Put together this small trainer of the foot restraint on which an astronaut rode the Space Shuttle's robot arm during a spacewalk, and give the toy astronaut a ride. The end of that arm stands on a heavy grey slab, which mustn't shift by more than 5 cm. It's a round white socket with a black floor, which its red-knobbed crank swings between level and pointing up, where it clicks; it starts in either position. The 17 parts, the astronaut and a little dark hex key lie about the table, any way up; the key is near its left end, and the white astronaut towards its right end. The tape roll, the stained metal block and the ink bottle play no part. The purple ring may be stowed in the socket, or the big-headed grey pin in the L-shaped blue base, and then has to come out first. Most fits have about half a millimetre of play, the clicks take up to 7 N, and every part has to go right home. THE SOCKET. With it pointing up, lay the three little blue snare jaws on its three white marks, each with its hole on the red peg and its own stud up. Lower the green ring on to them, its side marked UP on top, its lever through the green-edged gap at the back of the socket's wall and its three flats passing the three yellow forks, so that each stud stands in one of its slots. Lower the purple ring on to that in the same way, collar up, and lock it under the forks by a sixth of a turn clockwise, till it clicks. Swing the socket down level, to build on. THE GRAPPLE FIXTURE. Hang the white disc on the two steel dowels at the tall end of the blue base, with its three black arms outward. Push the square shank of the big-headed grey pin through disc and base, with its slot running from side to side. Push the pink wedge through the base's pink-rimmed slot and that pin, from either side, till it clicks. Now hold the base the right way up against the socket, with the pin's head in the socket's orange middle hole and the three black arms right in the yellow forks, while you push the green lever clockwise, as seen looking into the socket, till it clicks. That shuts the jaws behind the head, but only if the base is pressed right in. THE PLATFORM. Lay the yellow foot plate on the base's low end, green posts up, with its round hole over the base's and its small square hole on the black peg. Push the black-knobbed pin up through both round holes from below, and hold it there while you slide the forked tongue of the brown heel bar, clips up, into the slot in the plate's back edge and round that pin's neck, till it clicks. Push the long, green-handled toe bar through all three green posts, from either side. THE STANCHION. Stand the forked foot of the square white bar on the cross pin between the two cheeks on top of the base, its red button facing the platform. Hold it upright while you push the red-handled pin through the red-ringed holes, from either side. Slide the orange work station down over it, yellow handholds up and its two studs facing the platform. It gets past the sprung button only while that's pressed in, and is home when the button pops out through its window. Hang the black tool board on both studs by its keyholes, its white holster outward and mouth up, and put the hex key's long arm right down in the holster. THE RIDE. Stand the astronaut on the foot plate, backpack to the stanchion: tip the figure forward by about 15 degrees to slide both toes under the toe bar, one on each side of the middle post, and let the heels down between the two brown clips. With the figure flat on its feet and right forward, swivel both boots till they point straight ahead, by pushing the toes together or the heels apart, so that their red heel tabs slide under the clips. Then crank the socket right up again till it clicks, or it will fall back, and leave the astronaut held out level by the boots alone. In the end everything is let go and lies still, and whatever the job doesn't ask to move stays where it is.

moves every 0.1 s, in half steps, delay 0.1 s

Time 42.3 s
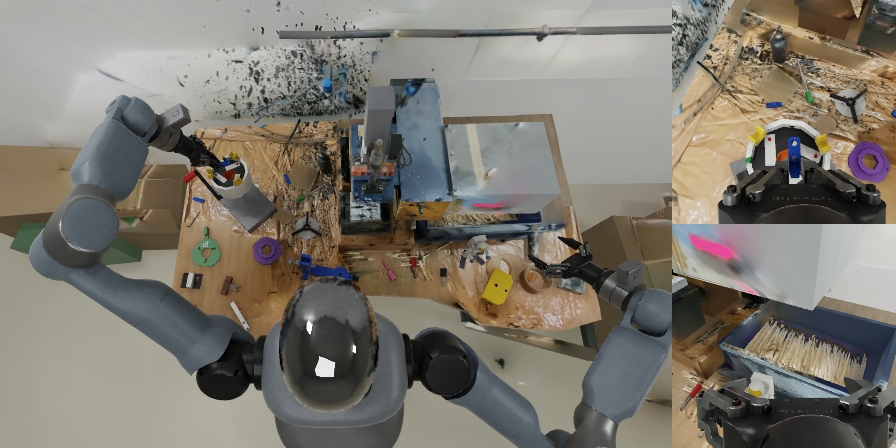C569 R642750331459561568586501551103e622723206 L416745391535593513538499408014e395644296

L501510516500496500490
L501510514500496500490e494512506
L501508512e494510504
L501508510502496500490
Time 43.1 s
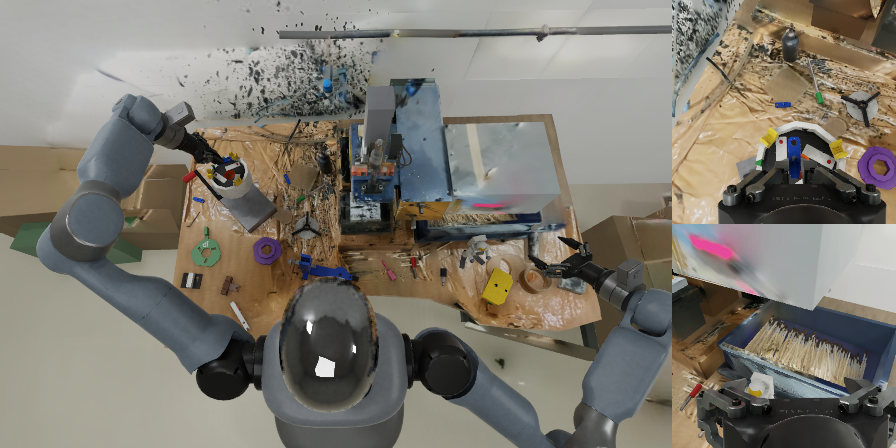C569 R642750331459561568586501551103e622723206 L416748395535593515542499409014e396647298

L501506510500498500490
L501506510
L501506510500496500490
L501506510
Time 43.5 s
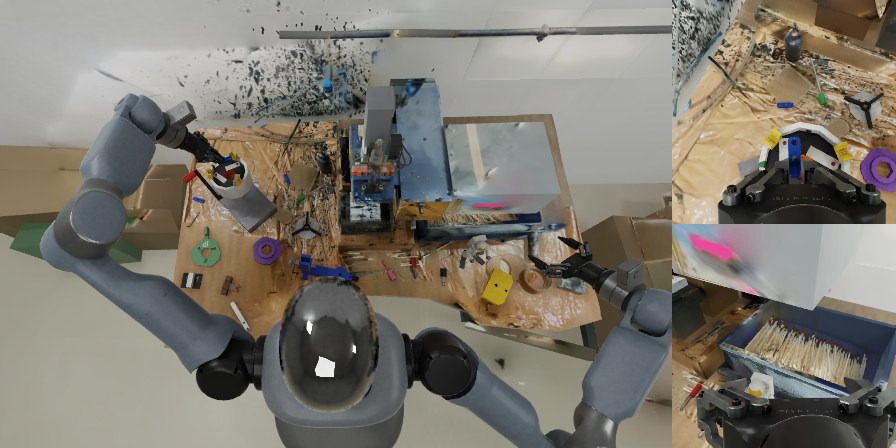C569 R642750331459561568586501551103e622723206 L416749396534593516544499410014e396648300

L501508508
L501508508500498500490
L501506508
L500502506
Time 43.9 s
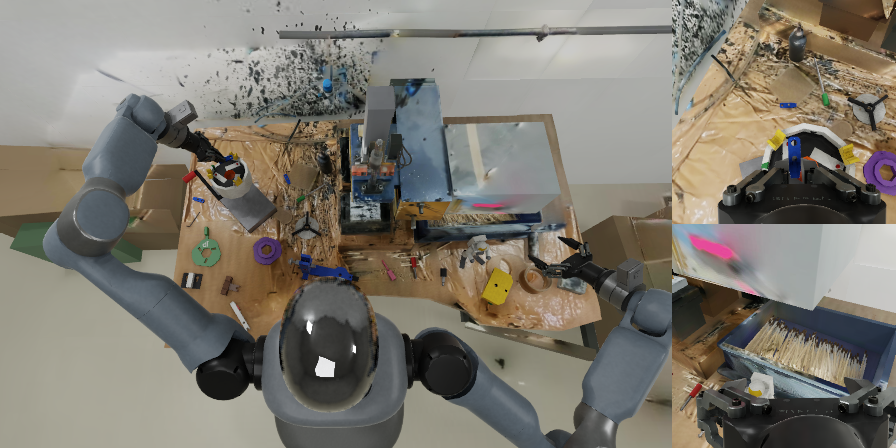C569 R642750331459561568586501551103e622723206 L416750397534593516545499410014e396648301

hold
hold
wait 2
L500510500
L502518500500498500490
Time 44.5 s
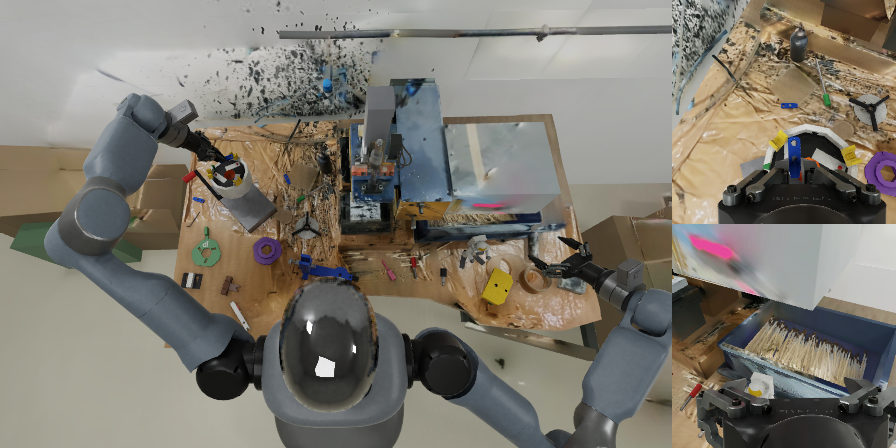C569 R642750331459561568586501551103e622723206 L416750398534593516545499411014e396649301

L502518498
L502518496
L502518498498498498490
L502518498
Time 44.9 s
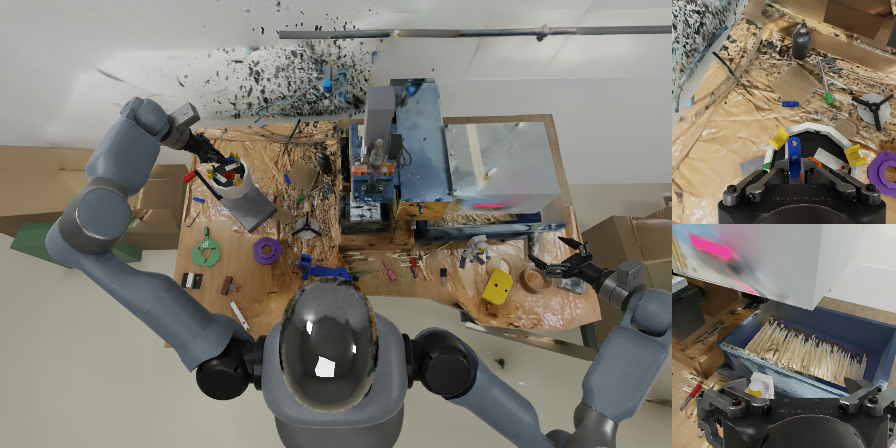C569 R642750331459561568586501551103e622723206 L417753398534593517546499411014e396649302

L500512500
L500508500
L500510500
L500514498
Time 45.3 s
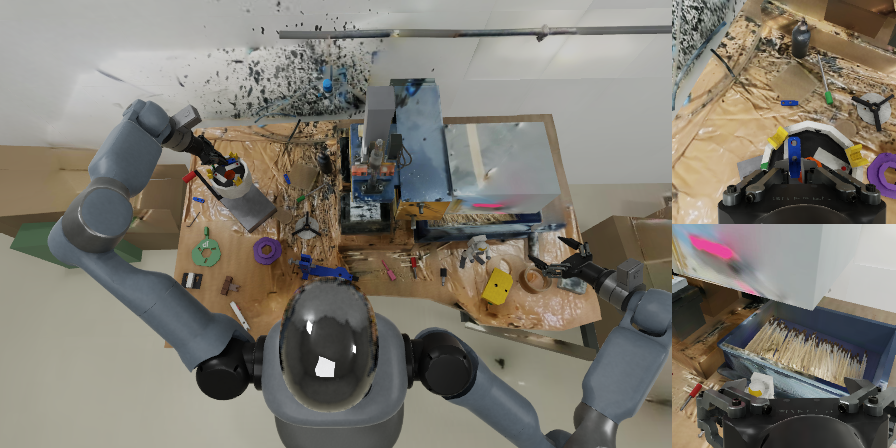C569 R642750331459561568586501551103e622723206 L417756398534593516546498411014e396651303

L500514498
L502512498
L502510498
L502510498
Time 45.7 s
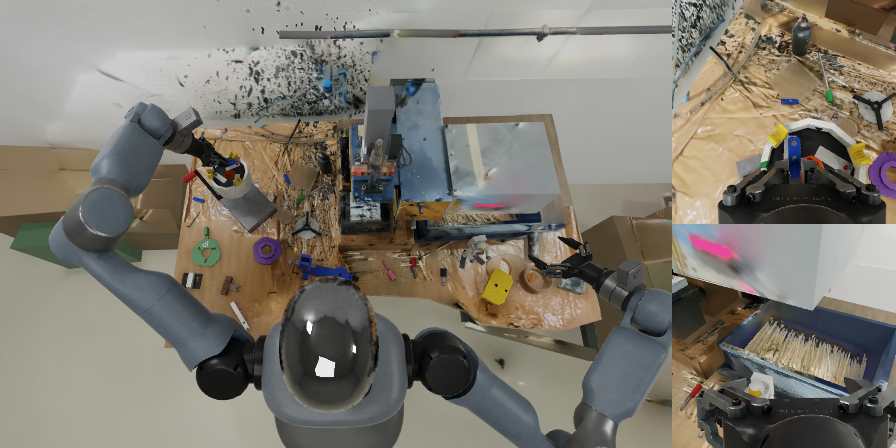C569 R642750331459561568586501551103e622723206 L417758398534593516546498411014e396651303

L500508500
L502508502
L502508504
L502508504
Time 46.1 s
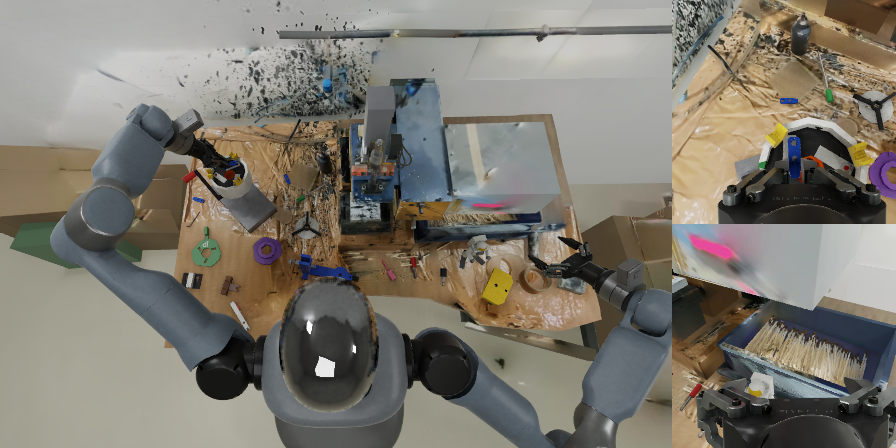C569 R642750331459561568586501551103e622723206 L417760398534593516546498411014e396652304

L502506504
L502504506
L503504508
L503504508
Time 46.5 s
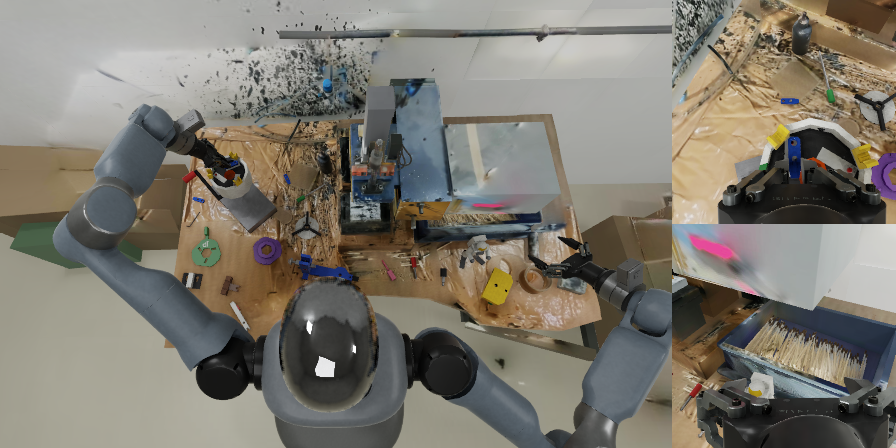C569 R642750331459561568586501551103e622723206 L417761399535593516546498411014e396653305

L502502504
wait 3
L500504502
L500506502
L500508500
